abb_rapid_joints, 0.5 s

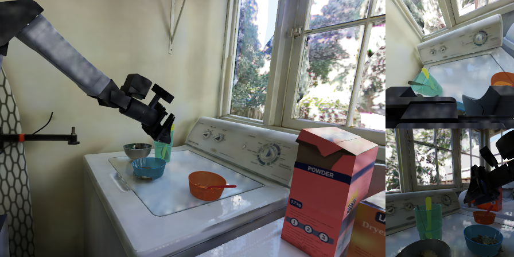R joints 15 99 62 15 0 21, 483 143 145, 89 23 -39, 10 -94 -32, 62. Camera 166 -511 293, 55 82 -15, 83 -55 8
MoveAbsJ [14.8,99.2,62.2,14.5,0.1,20.8], vmax, fine, tool0;
g_MoveTo 61.8;

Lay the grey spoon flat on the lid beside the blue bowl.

MoveAbsJ [32.8,106.8,87.8,-13.3,20.2,14.1], vmax, fine, tool0;
g_MoveTo 73.8;
